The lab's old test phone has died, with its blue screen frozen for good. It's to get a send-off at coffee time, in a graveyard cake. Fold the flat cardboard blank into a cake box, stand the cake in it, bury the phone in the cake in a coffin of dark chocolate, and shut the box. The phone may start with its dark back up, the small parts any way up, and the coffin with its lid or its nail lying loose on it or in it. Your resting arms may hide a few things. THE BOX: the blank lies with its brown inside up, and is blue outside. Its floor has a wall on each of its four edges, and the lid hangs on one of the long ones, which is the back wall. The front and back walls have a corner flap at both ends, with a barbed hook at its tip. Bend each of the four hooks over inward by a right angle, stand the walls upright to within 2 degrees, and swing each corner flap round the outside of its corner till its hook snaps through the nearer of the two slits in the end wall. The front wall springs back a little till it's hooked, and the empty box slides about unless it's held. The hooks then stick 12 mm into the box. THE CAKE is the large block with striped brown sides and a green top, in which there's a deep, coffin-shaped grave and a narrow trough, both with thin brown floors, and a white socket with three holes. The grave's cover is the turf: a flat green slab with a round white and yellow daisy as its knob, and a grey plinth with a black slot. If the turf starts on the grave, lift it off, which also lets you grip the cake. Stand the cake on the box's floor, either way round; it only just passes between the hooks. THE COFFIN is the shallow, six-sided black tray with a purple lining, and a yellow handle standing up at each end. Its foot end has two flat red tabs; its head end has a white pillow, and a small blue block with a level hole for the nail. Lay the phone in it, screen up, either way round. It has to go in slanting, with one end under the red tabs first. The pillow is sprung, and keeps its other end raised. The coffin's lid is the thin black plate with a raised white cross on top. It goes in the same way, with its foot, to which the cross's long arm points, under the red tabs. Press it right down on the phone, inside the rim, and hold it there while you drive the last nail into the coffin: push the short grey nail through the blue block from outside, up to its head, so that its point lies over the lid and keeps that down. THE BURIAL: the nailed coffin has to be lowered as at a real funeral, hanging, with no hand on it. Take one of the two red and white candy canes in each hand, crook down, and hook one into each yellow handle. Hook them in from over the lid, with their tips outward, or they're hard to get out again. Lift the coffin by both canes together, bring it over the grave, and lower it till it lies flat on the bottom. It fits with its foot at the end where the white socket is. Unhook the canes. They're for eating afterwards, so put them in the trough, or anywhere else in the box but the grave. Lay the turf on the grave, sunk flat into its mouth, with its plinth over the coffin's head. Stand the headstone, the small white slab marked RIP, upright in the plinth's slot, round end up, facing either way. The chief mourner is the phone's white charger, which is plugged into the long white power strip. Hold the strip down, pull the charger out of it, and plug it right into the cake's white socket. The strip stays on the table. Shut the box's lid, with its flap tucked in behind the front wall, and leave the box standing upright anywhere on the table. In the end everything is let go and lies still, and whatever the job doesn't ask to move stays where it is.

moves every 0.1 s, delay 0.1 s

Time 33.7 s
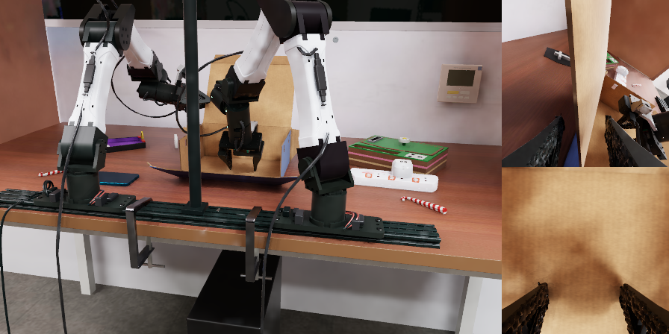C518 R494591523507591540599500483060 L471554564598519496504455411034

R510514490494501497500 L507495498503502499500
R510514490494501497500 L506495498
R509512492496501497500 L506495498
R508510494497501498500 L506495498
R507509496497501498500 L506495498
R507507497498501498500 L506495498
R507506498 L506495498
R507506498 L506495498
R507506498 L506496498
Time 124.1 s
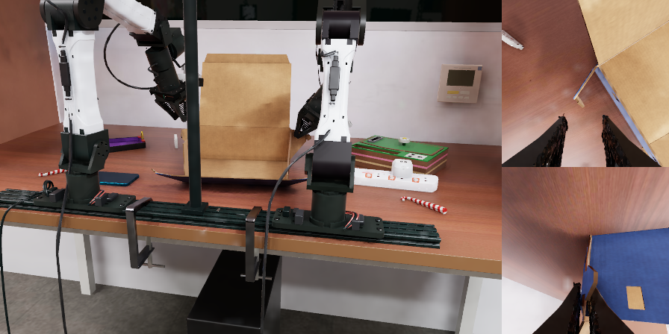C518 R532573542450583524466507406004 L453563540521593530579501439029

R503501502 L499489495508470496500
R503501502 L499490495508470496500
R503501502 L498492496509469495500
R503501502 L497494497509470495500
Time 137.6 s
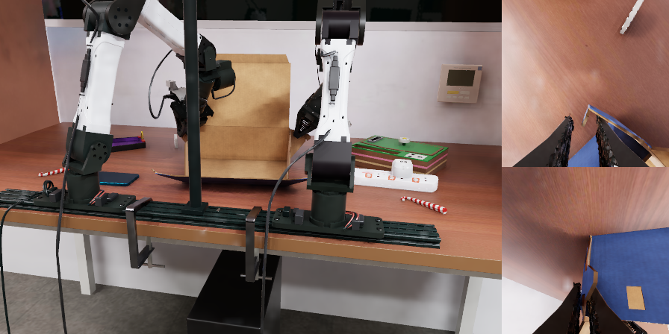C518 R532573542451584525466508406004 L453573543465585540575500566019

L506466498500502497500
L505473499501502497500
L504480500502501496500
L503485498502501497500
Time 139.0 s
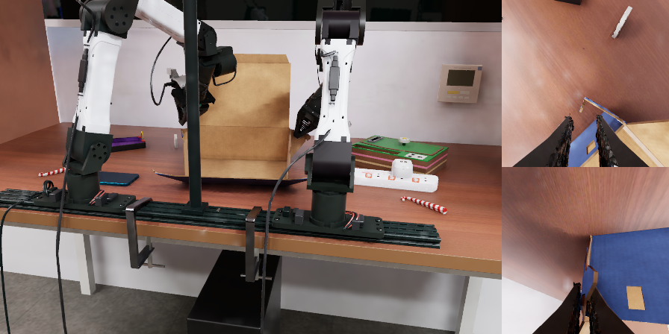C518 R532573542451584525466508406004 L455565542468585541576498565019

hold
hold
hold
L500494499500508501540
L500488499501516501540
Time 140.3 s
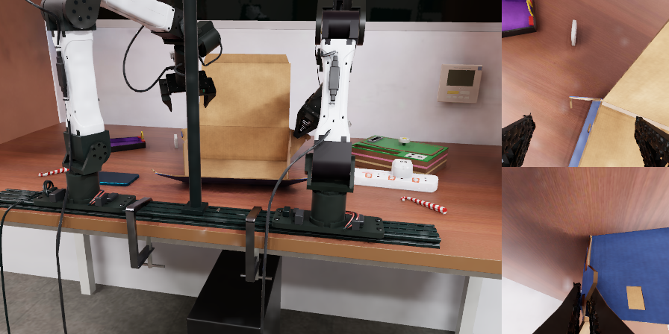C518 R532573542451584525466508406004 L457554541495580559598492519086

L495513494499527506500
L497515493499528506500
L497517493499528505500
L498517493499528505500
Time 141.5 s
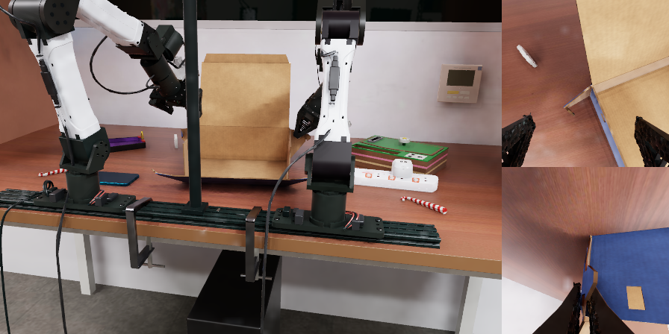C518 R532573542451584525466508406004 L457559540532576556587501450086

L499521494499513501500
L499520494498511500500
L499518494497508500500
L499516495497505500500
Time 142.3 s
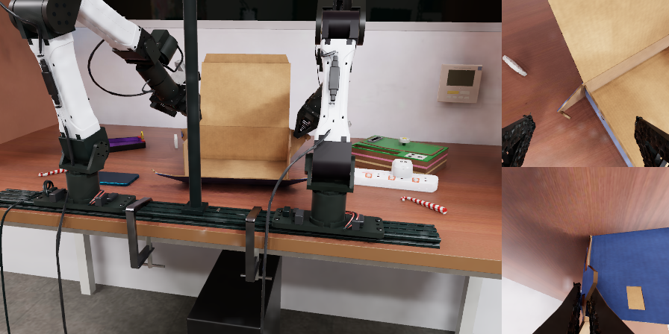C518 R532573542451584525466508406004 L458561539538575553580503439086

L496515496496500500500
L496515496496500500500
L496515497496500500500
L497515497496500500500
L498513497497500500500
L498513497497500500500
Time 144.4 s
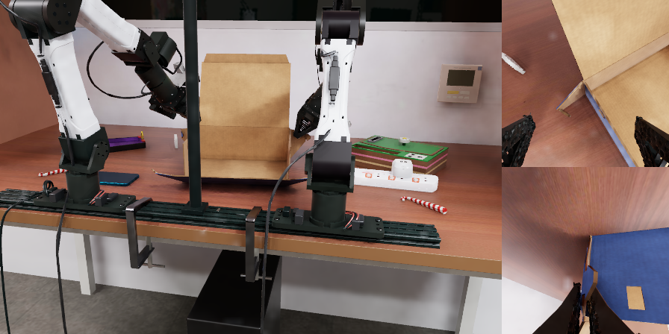C518 R532573542451584525466508406004 L457562538539576553580502439086

L498512498497500501500
L499507499
L500504499499500500500
L500504499
L500504499
L500504499
L500504499
L500504499
L500504499
L500504499
L500504499
L500504499
L500504499
L500504499
L500504499
L500504499
L500504499
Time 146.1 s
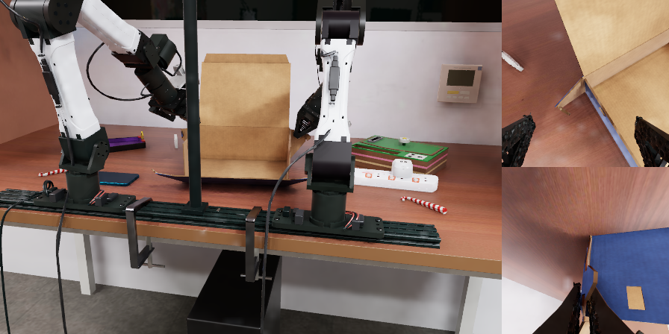C518 R532573542451584525466508406004 L457564538538576552580501439086

L500502500
hold
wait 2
L501505503
L503509506
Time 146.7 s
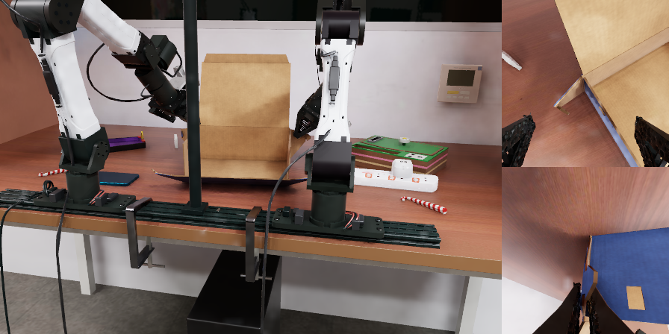C518 R532573542451584525466508406004 L457565538538577552579501439086

L504513508
L504515507
L503510504
L503509503
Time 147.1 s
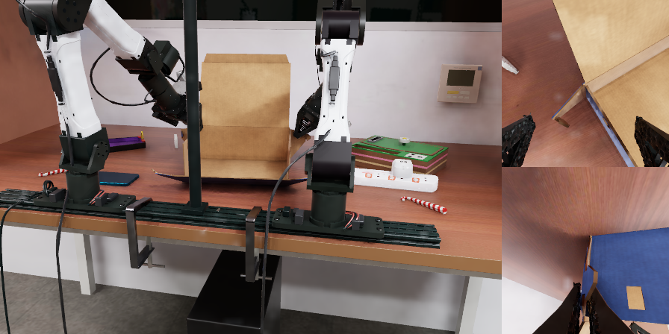C518 R532573542451584525466508406004 L458568541538577551579501439086

L503507504
L503509504
L502507502
L502506502
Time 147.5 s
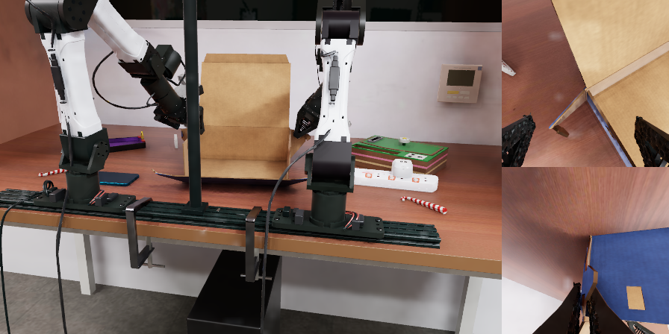C518 R532573542451584525466508406004 L459570543538577551579501439086

L502506503
L503508504499498500500
L502508503
L501505502
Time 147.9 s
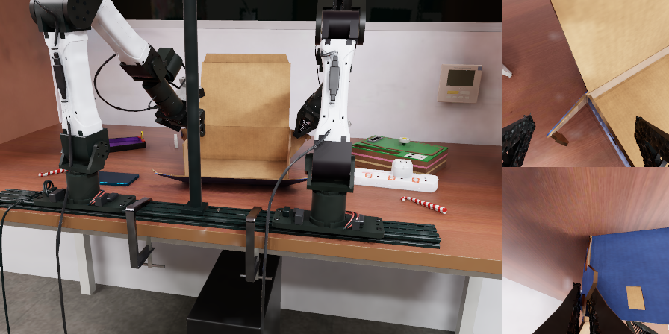C518 R532573542451584525466508406004 L459573544538577551579501439086

L501502501
hold
hold
L506500497
L511500493500496500500
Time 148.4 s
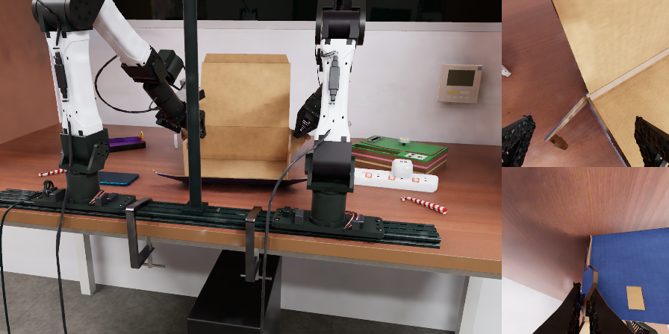C518 R532573542451584525466508406004 L460573544539577551580500440086

L515500490500490500500
L512500491500484500500
L508498494500484499500
L509496497500483498500
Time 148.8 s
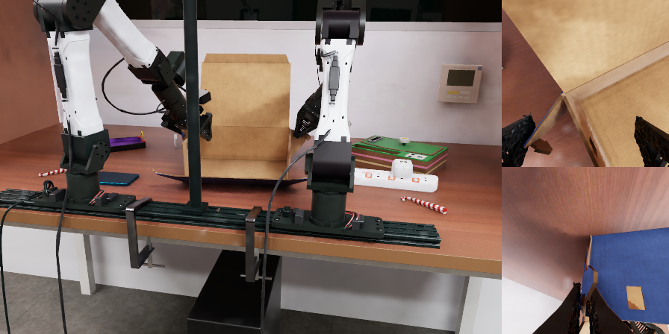C518 R532573542451584525465508406004 L464575541531578554585502448086

L510495499501483498500
L511495501501482498500
L510495504501482498500
L510493507501481497500
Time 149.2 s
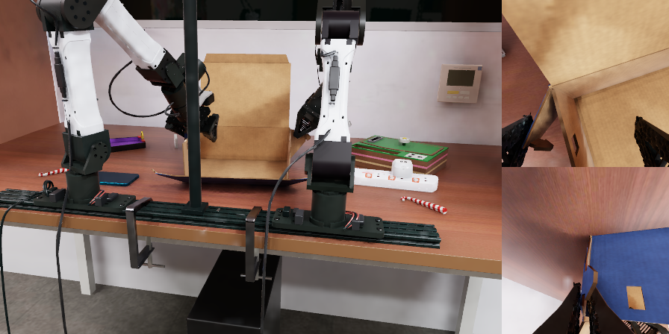C518 R532573542451584525465507406004 L466575540524578558591502459086

L510490509501480497500
L509489508502484497500
L508489507503490497500
L506489506503494497500
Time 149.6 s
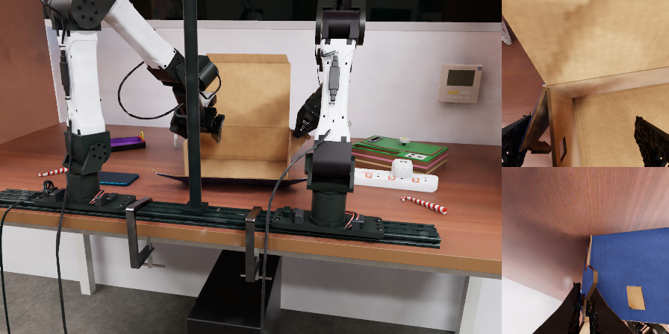C518 R532573542451584525465507406004 L468576540514579560597502474086

L506489506502497498500
L506490505502498498500
L507490505
L507490505
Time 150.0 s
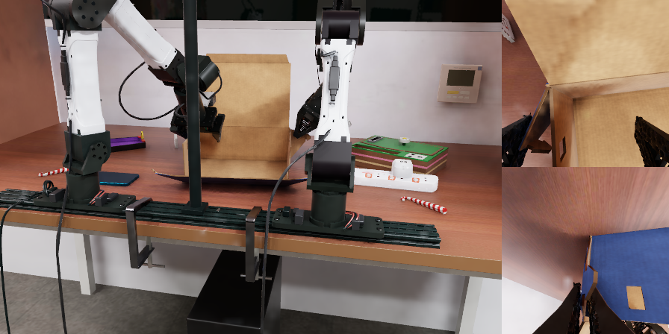C518 R532573542451584525465507406004 L468576540513578561597501477086

L507490505
L507490505
L507490505
L506490505
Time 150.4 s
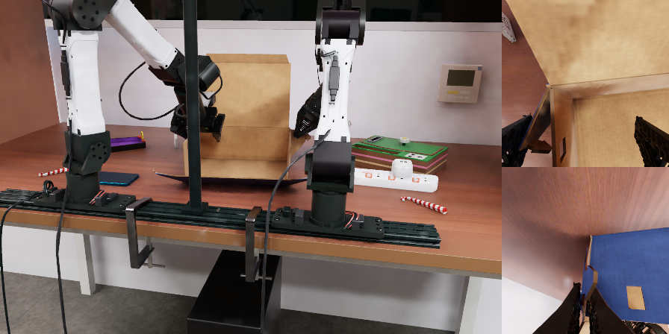C518 R532573542451584525465507407004 L468576541513578561598501478086

L505491504
L502495502
L501497501
L501497501
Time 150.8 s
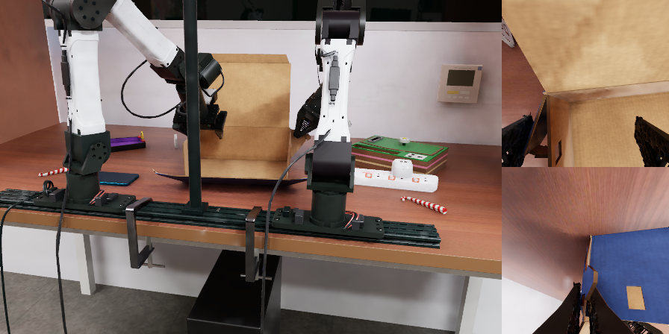C518 R532573542451584525465507407004 L469574542513577562598500478086

L501497501
L501497501
L501497501
L501498501
L500498500
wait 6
L496498502500498500460
L491497504500495501460
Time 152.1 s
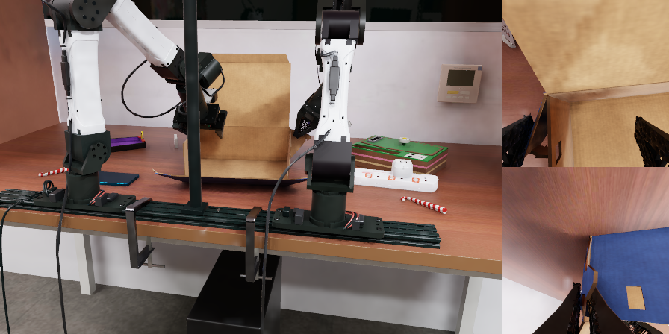C518 R532573542451584525465507407004 L469574542513577562598501479065

L493497504501495500467
L495496505501496498485
L494496505500495498493
L495496504500495498500
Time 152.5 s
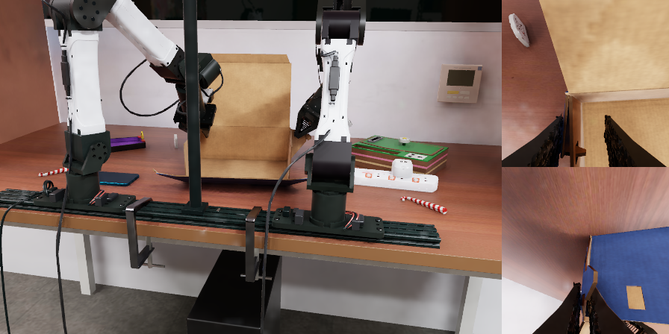C518 R532573542452584525464507407004 L466574542507577563599504484033

L493496505500495498500
L491496506501494498500
L490496507501494499500
L491496506501494499500
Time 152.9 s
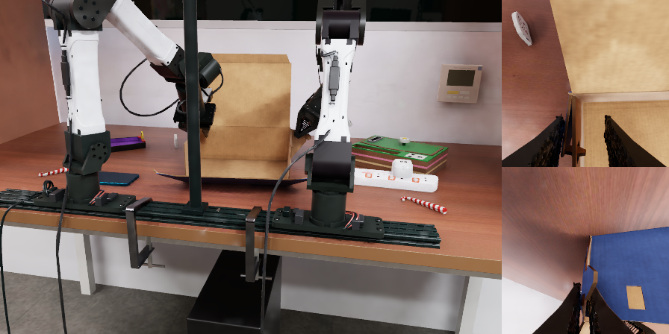C518 R532573542452584525464507407004 L465573543506577563599503486033

L491496506501495499500
L492497505500496500500
L493498504500497500500
L493498504
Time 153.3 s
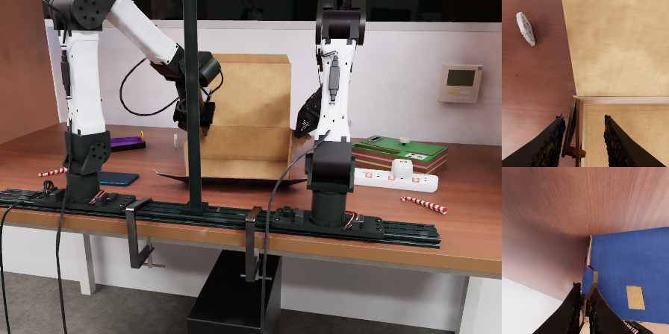C518 R532573542452584525464507407004 L465573543505577563599503489033

L493499504
L494499504
L494499504
L494499504
L493499504
L494499504
L494500503
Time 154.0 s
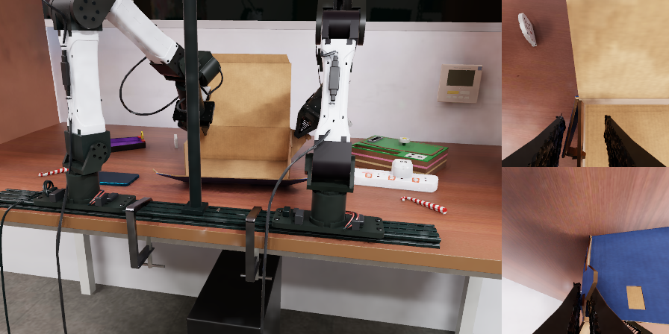C518 R532573542452584525464507407004 L464573543505577563599503489033

L495500502
L495500502
L495500502
L495500502
L495500502
L496500502
L497500501
hold
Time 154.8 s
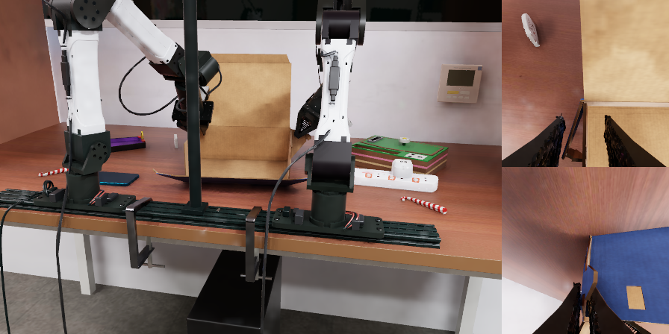C518 R532573542452584525464507407004 L463572544504577563600502490033

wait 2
L499500500500499500495
L499500500500499500495
L500500500500500500494
L501500499500501500494
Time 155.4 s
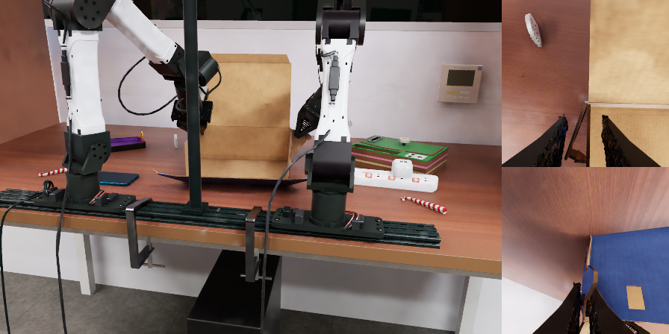C518 R532573542452584525464507407004 L462572544503577564600503492027

L502500499500501500494
L502500499500501500494
L502500499500501499494
L502500499500501499494
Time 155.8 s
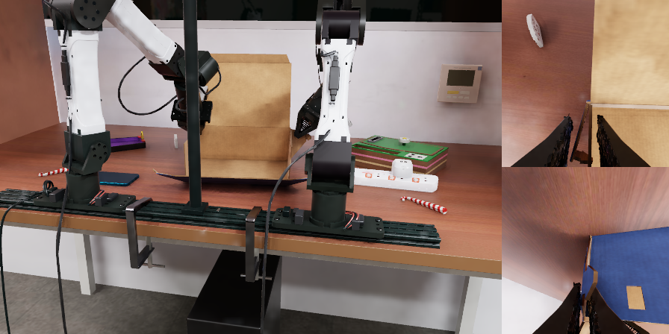C518 R532573542452584525464507407004 L462572544503577564600503492019

L503500498500501499494
L503500498500501499494
L503500498500501499495
L502500498500501500495
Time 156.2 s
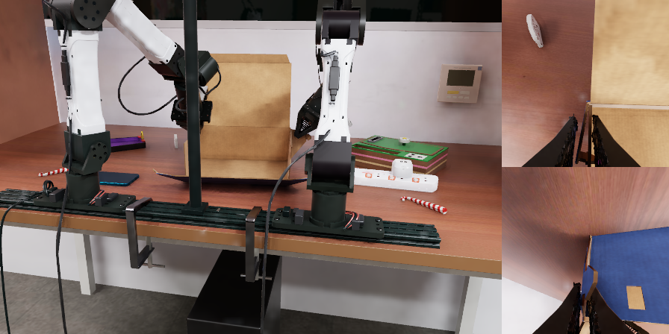C518 R532573542452584525464507407004 L463572545503577564600503492011

L501500499500501500495
L500500499500500501495
L499500499500500501495
L499500499500500501495
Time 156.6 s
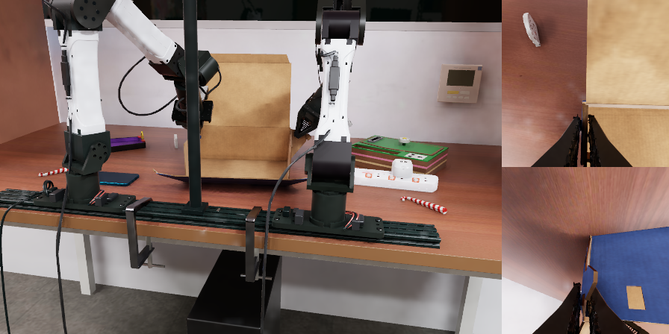C518 R532573542452584525464507407004 L463572544504577563600501492005

L499500499500501502495
L499500499500501502507
hold
hold
hold
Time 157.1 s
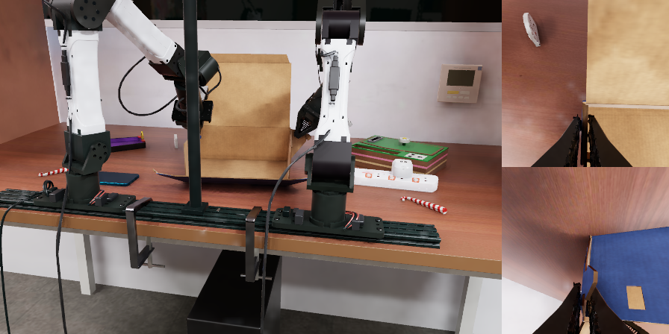C518 R532573542452584525464507407004 L463572544504577563600501492005

R500500500500499500523
R500500500500499500523
R496499499499500503516
R489492499499502509500
R485490499499502512500
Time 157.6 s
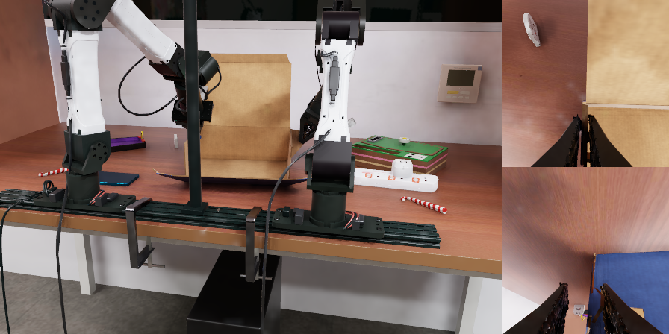C518 R536576542461589524468512406026 L463572544504577563600501492005

R483489499499502513500
R482489499499502513500
R482489499499502514500
R482488499499502514500
R482488499499502514500
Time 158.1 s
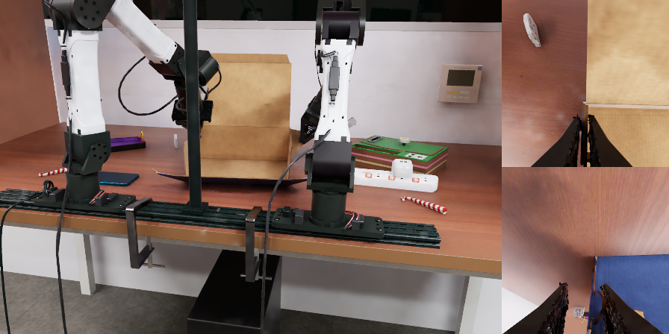C518 R537576543462589525469513406026 L463572544504577564600502491005

R482488499499503514500
R482488499499503514500
R482488499499503514500
R481488499499503514500
R481488498499503514500
R482489498499502514500
R482489498499502514500
R482489498499502514500
R482489498499502514500
R487478496499502513500
R492468493499502513500
R497458494503498511500
R499448501509493509500
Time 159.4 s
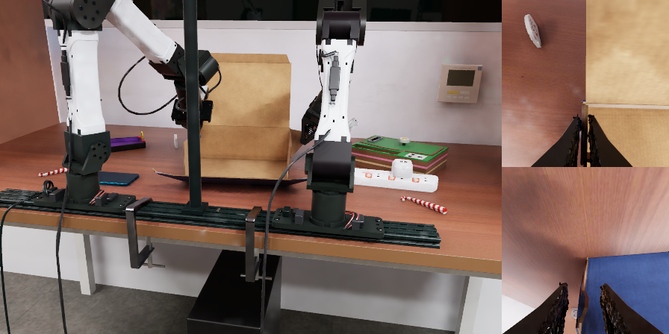C518 R538576539461590520467507406026 L463572544504577564600502491005

R495449504515486506500
R491453506519480504500
R488458505520477503500
R488461504520476502500
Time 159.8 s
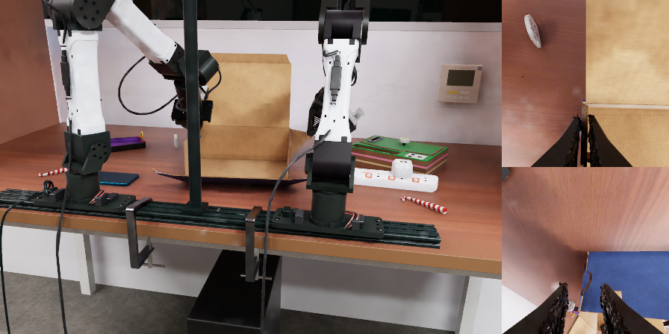C518 R541569539461590520482514403026 L463572544504577564600502491005

R489462504520475502500
R489462503520475501500
R490463504520475501500
R490464503520475501500
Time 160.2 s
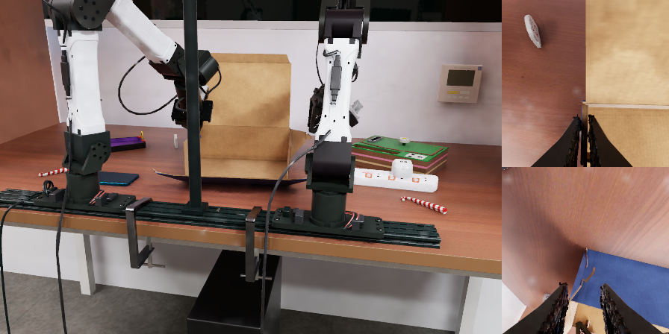C518 R541567538461590521504524403026 L463572544504577564600502491006

R490465503520474500500
R490466503520474500500
R490466503520474500500
R491467503520475500500
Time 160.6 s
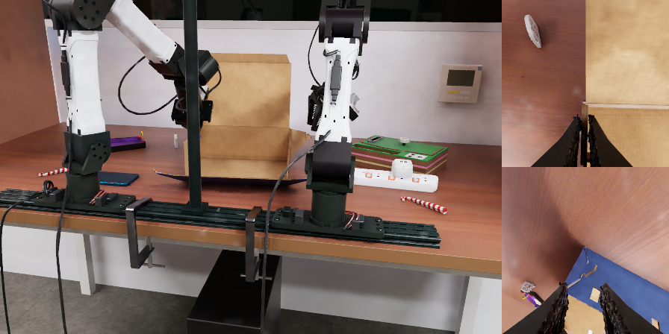C518 R541566538461590521530534411026 L463572544504577564600502491006

R492468503520475499500
R492468502520475499500
R491469501520474499500
R491470501519474499500
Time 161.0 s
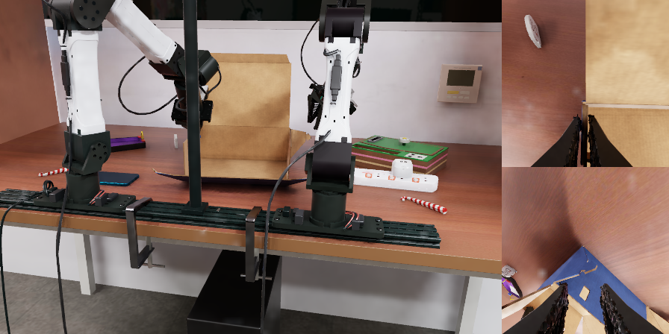C518 R542564537462590522555541428026 L463572544504577564600502491006

R491472500519474499500
R491473500519474499500
R492473500519475499500
R491475500518475498500
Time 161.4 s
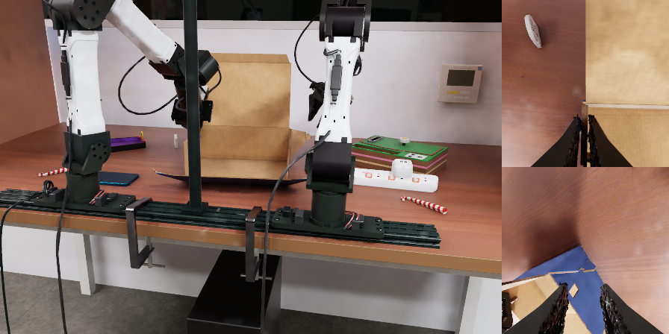C518 R542563537463590523572544446026 L463572544504577564600502491006

R491477499518474498500
R490479499517474498500
R490479498517474499500
R490480498517474499500
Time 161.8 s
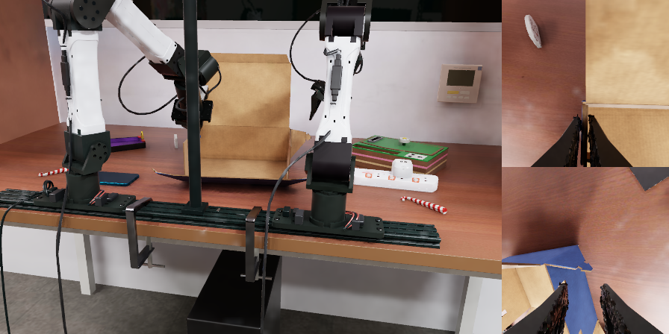C518 R543562537465590525586541471026 L463572544504577564600502491006

R490481497517474499500
R490482497517474499500
R490483496517474499500
R490483497516474499500
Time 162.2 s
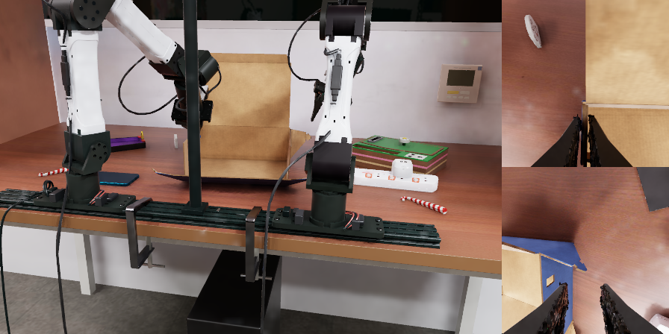C518 R544563536466590526593536499026 L463572544504577564600502491006

R489483496516474498500
R489484497516474498500
R489485496516474499500
R489485497516474499500
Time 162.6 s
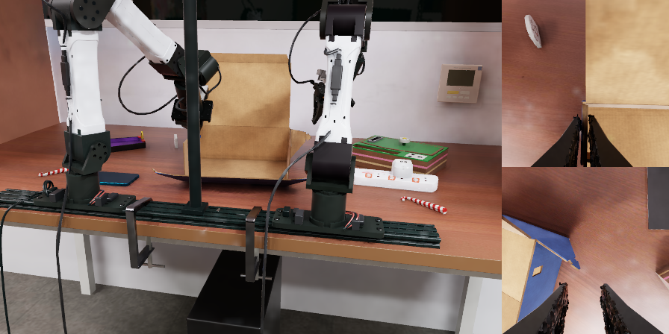C518 R546564536468591527592524529026 L463572544504577564600502491006

R489487497516474499500
R489487497516474499500
R489488496515475499500
R489489497515475499500
